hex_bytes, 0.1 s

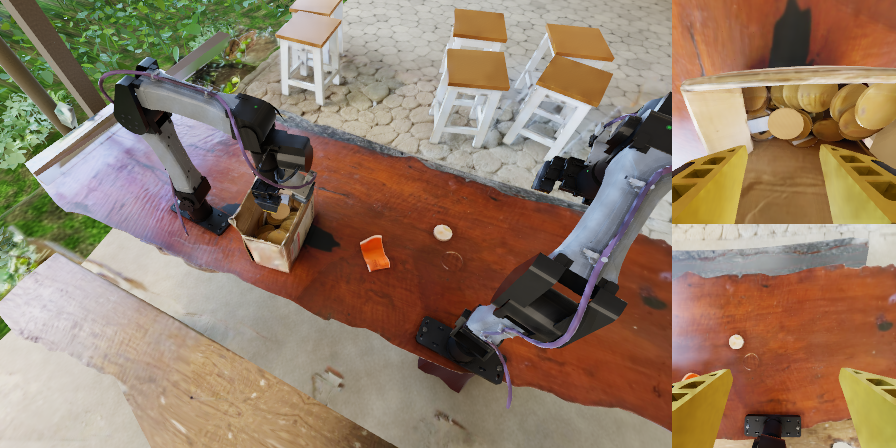R 462 476 396, 22 89 41, 89 0 -46, 93. L -141 622 510, 5 100 8, -31 9 -95, 60. Camera 781, 0 83 56, 100 0 0

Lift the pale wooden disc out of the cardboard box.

8008008008008008000007DC80885E8008008005BB
